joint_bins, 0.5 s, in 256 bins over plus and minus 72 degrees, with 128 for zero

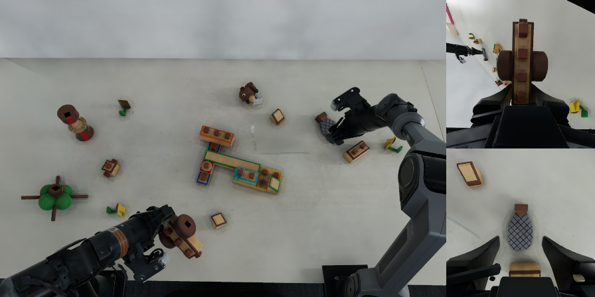R joints -11 118 -74 26 38 -64, 433 -328 45, 29 19 -94, 54 -84 0, 80. L joints -54 46 -17 18 23 83, 151 136 152, 51 -46 -73, -31 69 -65, 31. Camera 2 2 849, 42 1 -91, 1 -100 0

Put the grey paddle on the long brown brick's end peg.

129 134 127 131 123 125 206 128 128 128 128 128 128 0
